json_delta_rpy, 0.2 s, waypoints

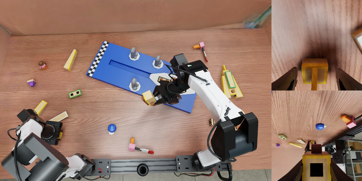R 260 -54 181, -23 67 -71, -95 -31 1, 32. L 154 409 18, 0 -1 -100, 99 -14 1, 56. Camera 32 32 909, 36 -1 -93, -4 -100 0

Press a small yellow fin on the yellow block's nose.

{"right": {"position": {"x": -0.1, "y": 0.0, "z": -0.2}, "rotation": {"roll": 0.0, "pitch": -0.1, "yaw": 0.0}, "grip": 0.19}, "left": {"position": {"x": -2.3, "y": -0.4, "z": -1.3}, "rotation": {"roll": 0.1, "pitch": 0.4, "yaw": 0.4}, "grip": 0.61}}
